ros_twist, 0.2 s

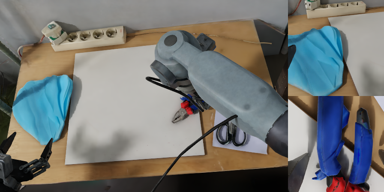R 573 -192 14, 13 -11 -98, -66 -75 0, 78. L 419 208 135, 96 -14 -26, -15 -99 0, 101. Camera 153 -189 849, 46 15 -88, 6 -99 -14

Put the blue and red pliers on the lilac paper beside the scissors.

right_twist: {linear: {x: 0.007, y: 0.001, z: 0.010}, angular: {x: 0.00, y: 0.00, z: 0.00}}
right_gripper: {position: 0.079}
left_twist: {linear: {x: 0.000, y: 0.000, z: 0.000}, angular: {x: 0.00, y: 0.00, z: 0.00}}
left_gripper: {position: 0.101}
